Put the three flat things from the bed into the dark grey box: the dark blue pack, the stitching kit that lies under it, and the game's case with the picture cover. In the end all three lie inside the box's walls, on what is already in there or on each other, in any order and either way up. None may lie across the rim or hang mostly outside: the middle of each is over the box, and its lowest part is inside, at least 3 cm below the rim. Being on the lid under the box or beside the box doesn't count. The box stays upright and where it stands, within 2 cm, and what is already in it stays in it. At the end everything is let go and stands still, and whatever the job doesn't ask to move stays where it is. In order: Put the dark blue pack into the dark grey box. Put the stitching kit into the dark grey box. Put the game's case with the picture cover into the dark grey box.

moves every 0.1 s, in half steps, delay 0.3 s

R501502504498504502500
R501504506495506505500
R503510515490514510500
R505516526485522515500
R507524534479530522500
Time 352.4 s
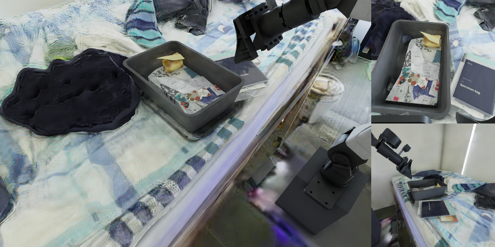C549 R539589388447567551569500572074

R504534538474534527500
R500546537468536528495
R501560535463536529495
R499568533459536528500
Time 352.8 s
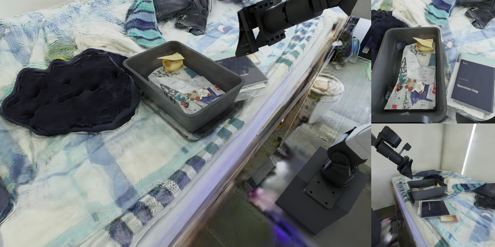C549 R541587392448564556577508563074

R501568533459536528500
R499564533461536531500
R499562535462536533500
R501564533462536533494
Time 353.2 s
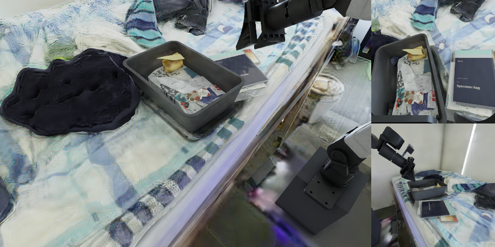C549 R543590399449563559585527545068

R501562535462536533494
R501564535462536533500
R501564535462536535500
R502572539464536535494
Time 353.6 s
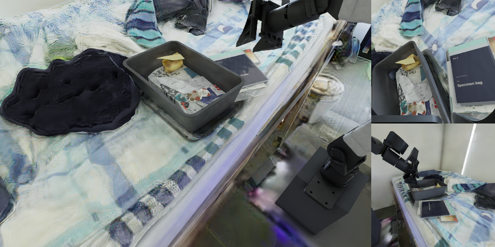C549 R544594406450562560586545524061

R504578542464538535494
R507586546464538535500
R508590551466538536500
R509592555468538536494
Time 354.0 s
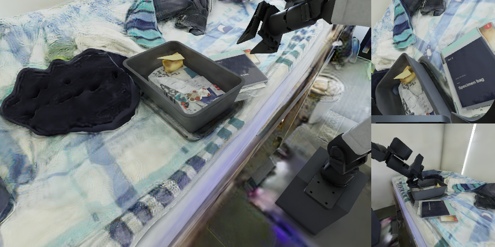C549 R545598413452562562579561502056

R509592555468538538495
R503570535476526528500
R504566529478524528500
R503560527480522527500
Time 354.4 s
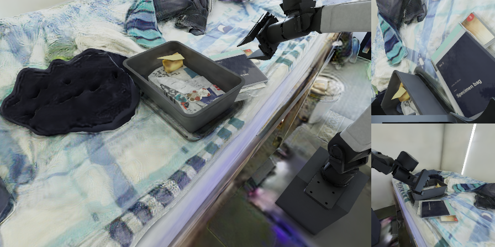C549 R547608422454562564567571479050

R506566528478524526500
R507566514478518518500
R507564508478514516494
R505560505481512514494
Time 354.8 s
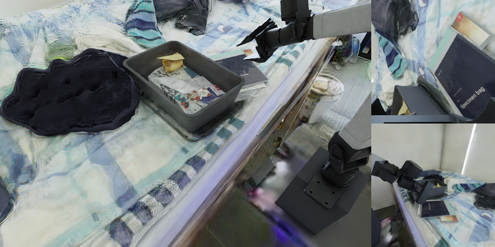C549 R548612429454559566553578467051

R507562508481512512500
R507564504481512510500
R506562499481510510500
R507558495482508508500
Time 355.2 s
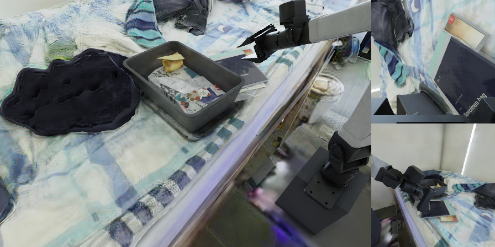C549 R548615433455558568544580460044

R509560496482508508500
R509562496480508508500
R508562493482508507500
R506560489483504505500
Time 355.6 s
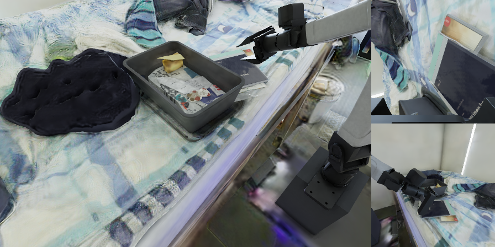C549 R549617436455558569539581457045

R507554487485502503500
R507554485484502501500
R508554483484502501500
R506554483484502501500
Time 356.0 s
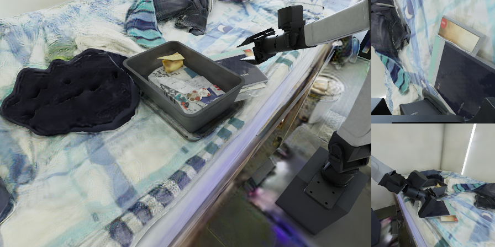C549 R549618437456557569535582455045

R506554483484502501500
R506550483485500501500
R505534487490500500500
R501510494
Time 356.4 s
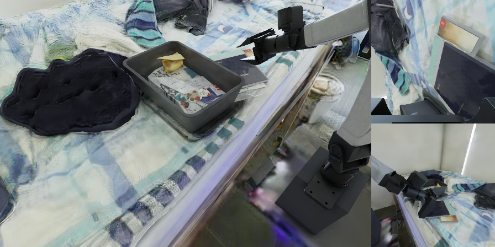C549 R549620437456558568535581453045

R498496500
R498494500
R498494500
R498494502
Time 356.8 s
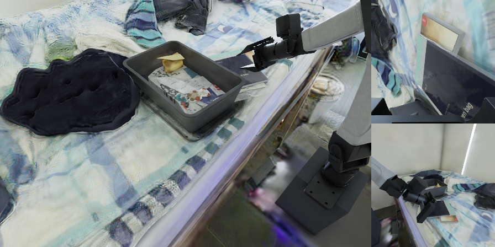C549 R550626435456562565534578448045

R500494500
R500494502
R500494500
R500494502
R500494500
R500494500
R500502502
R500512502
R501532504
R503554507
R505570505
R510576502
R525554499
R537534498
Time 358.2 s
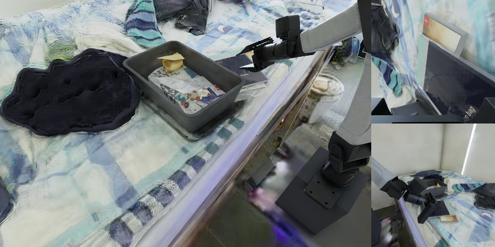C549 R550628436456561566534580450045

R563536491
R583538485495500493500
R592540478493500492500
R596538473494498491500
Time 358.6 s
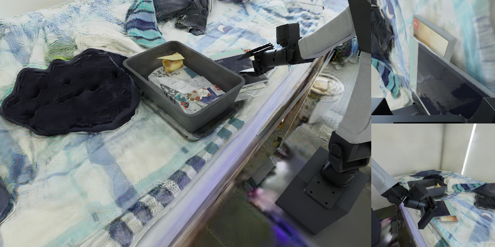C549 R552632437454559567532581451044

R588538469492498488500
R582536468490498488500
R559514470494498491500
R538494467495498493500
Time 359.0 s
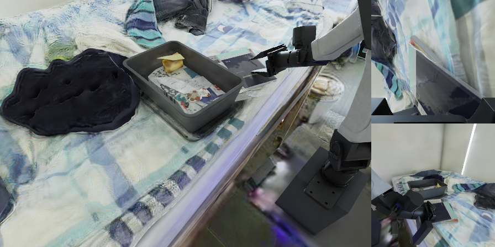C549 R564632437452556568529583452044

R521466459500498498500
R511440457507498504500
R517444438509500506500
R526462424509502506500
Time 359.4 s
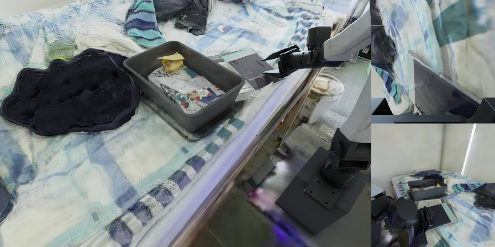C549 R574631436455556569530583452043

R528484424505502505500
R527502428507502506500
R527504430513502505500
R522502441516502503500
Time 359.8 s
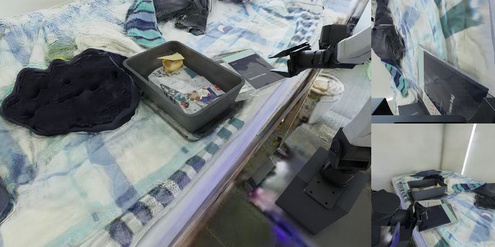C549 R577624427454552572527586456043

R516512461520500504500
R510518484524498503500
R508520493524498503500
R505528497520498504500
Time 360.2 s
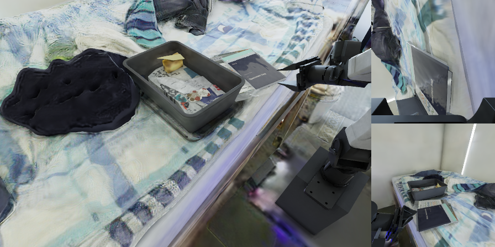C549 R582627414455550574521586455043

R506522501518498504500
R505516505518498504500
R505510505516500503500
R503508505514500503500
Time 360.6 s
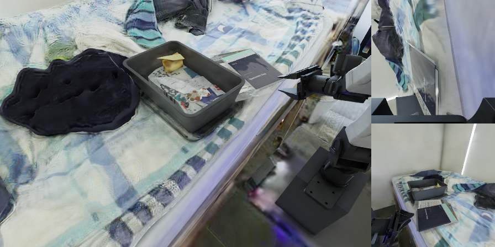C549 R583633412453544577520590461043

R502506502512500502500
R502508502510500502500
R504512499507500504500
R504516499507502504500
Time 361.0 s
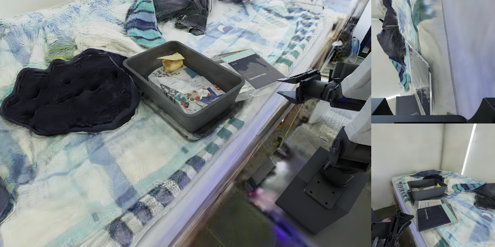C549 R583635412452539579518592466043

R502512498
R500504498
R502496500
hold
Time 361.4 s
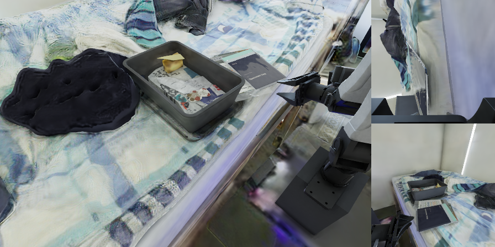C549 R583638412452536580517593469043

hold
R500504498
R500504498
R500506498
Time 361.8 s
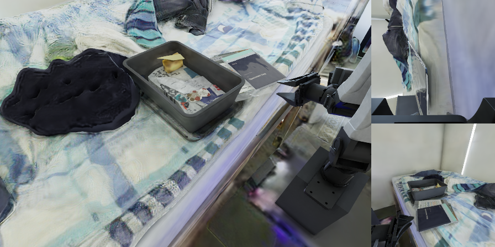C549 R583637412452534581517594471043

R500504498
hold
hold
hold
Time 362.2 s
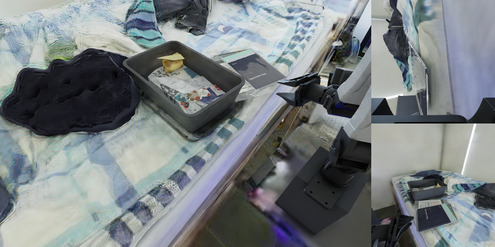C549 R583637412452533581517594471043

hold
R493500513
R489500524500498500500
R477500550
R468496575504498499500
R468494583504498499496
R473496578
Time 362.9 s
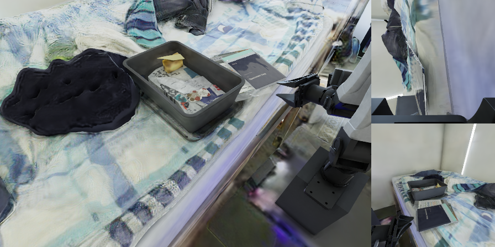C549 R583638412451534580516594470043

R489500555500506498490
R495504536496506499500
R500508518494506499464
R501506516494506499473
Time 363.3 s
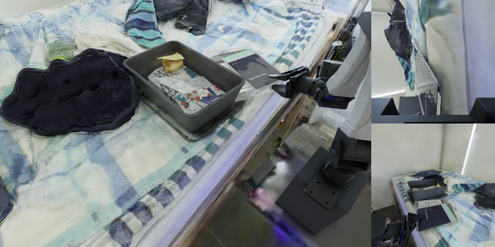C549 R577637422447530579517595475036

R501504516496506497482
R501506515496506497493
R501494516496506497493
R501482516496504497493
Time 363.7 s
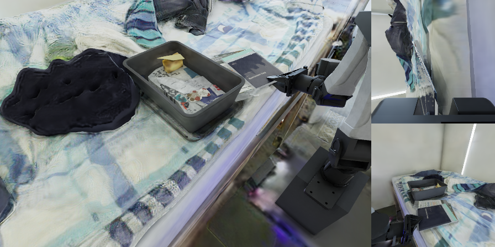C549 R577637424447530579516595474008

R501452516496504497493
R503424515496504497493
R497396516
R490384518
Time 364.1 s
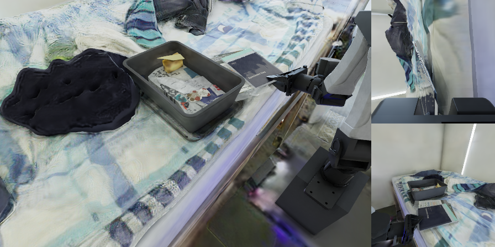C549 R576636424448531579516595474008

R476384515
R465388513490500500500
R459390510488500500500
R459390510488502500500
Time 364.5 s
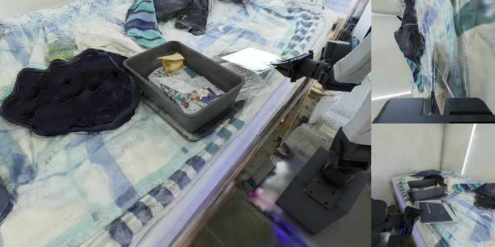C549 R576620427448529581517596477002

R468414506490504500499
R477438501490504500499
R490470498490504500499
R498484498492504498499
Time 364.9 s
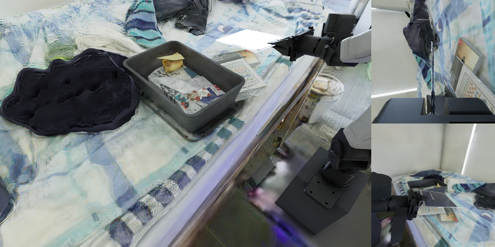C549 R569602430446529579517596477002

R500480498
R500474500
R498468502
R498466502506502499499
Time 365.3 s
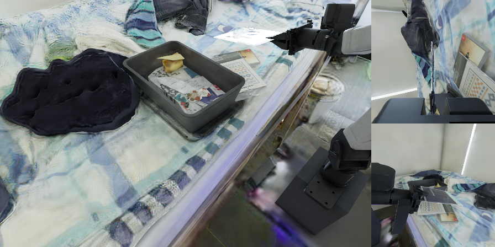C549 R567600430447533578517594471002

R498466502506502499499
R498474500506502499499
R500488500
hold
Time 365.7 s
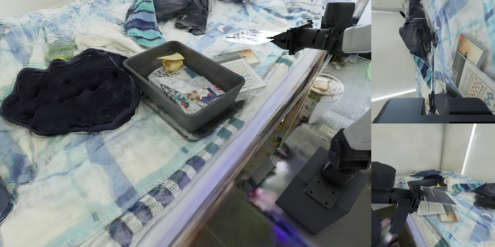C549 R567598430448534578517594471002

R500508500
R500506500
R500506500
R500506500
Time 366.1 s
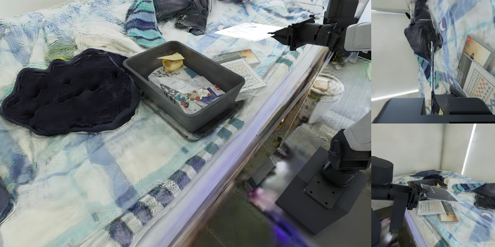C549 R567595430448532579517595473002

R500506500
R500506500
R500506500
R500504500
R500506500
R485502493498498500506
R470500486
R444496474498496500500
R430492465498496500500
R429486461
R431488459496502499500
R435496460495504497500
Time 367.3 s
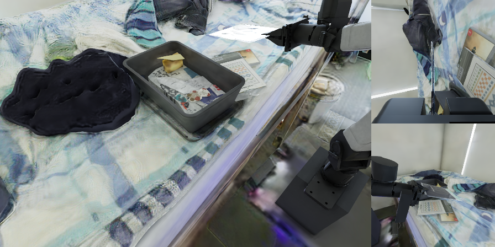C549 R560595428446533577518594473002

R436502462493504496500
R457506473495506497500
R458502475495506497500
R452494474496506497500
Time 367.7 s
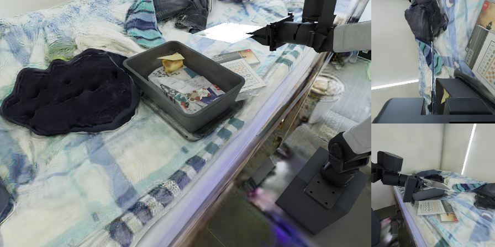C549 R546592421442532575520595474002

R439488469
R452480476
R455474482500504500500
R450470485
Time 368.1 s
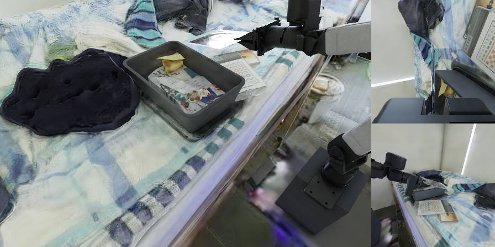C549 R536594416442537573522593471002

R436470483500504498500
R424480472
R425494476495502495500
R432510482491506492500
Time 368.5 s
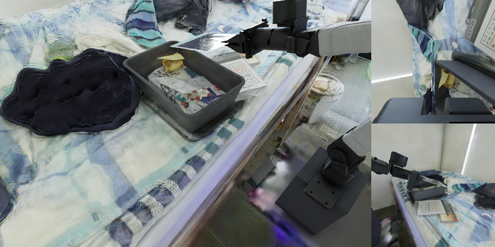C549 R526592410442538572524593470002

R434522482488506489500
R433524480488506489500
R448522485490506490500
R469540490488506487500
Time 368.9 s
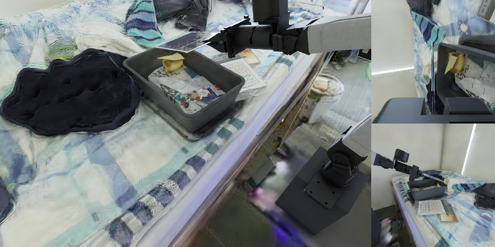C549 R512588404439539570525592471002

R487560495485506485500
R502584498479506481500
R509596496476504479500
R512596492474502476500
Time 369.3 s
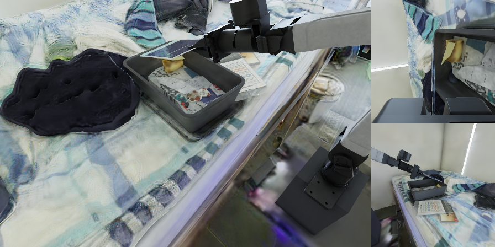C549 R503591399441544567529590467002

R514592491472502476500
R517598489469500473500
R524620483464500466500
R530636474459498461500
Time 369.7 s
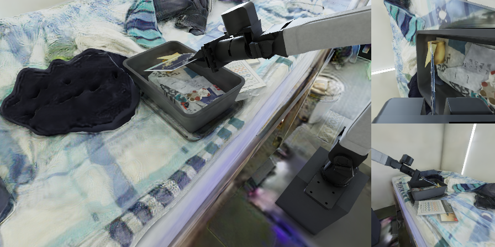C549 R503600399445554564535584459002

R538646467456498458500
R540640465458498458506
R545636462458496458515
R549636459458496458514
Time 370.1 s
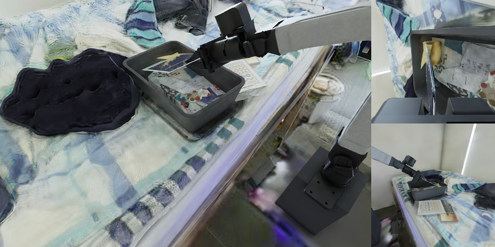C549 R501604401448558562537581454004

R549630459457496460510
R534582472470496475500
R520544482479498485528
R513530488480498488528
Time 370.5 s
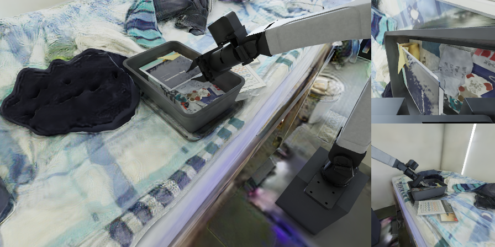C549 R504617398457573554547569445020

R511526488477498485522
R511526486473498482500
R513526486475498484506
R517528485477500485500
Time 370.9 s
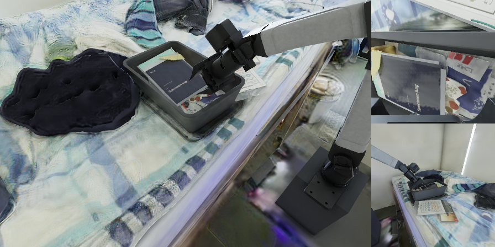C549 R507623395464581547553559439048

R517528485480500490500
R513526488483500492500
R508520493487500495500
R505516497490500498500
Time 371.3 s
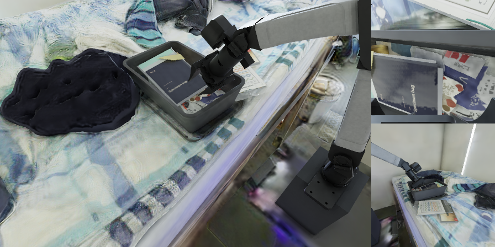C549 R508624394469586541557551435053

R502514498492500500500
R502514500492500500500
R502512500494500499500
R500508498
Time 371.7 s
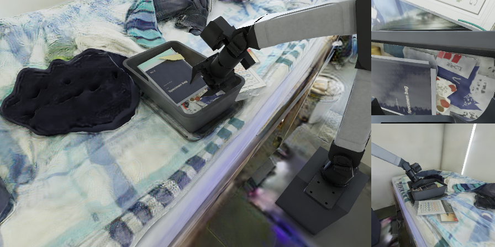C549 R509625393471588538558548434053

hold
R496496499
R498496502
hold
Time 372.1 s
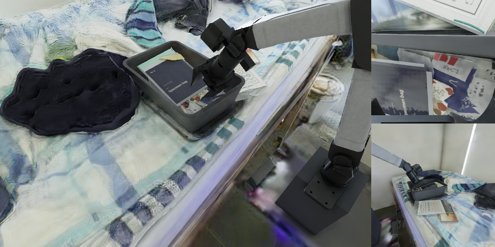C549 R509627393472589535558545432053

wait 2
R500490500
R500482500502500502500
R500456502505500505500
R500434500509500508500
R503400507516500513500
